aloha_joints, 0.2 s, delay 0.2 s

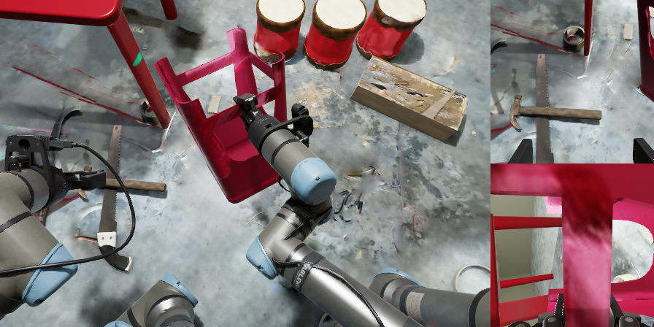R joints -41 -85 -117 -5 73 99, 551 6 426, 79 43 -44, -39 -21 -90, 36. L joints -47 -53 -110 -86 72 41, 374 356 431, 48 -1 -87, -2 -100 0, 88. Camera 150 -4 1080, 36 0 -93, 0 -100 0
[-0.813, -0.932, -1.914, -1.499, 1.252, 0.713, 1.00, -0.710, -1.483, -2.048, -0.081, 1.266, 1.727, 0.41]

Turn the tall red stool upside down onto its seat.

[-0.813, -0.932, -1.914, -1.499, 1.252, 0.713, 1.00, -0.661, -1.497, -2.051, -0.053, 1.151, 1.776, 0.00]
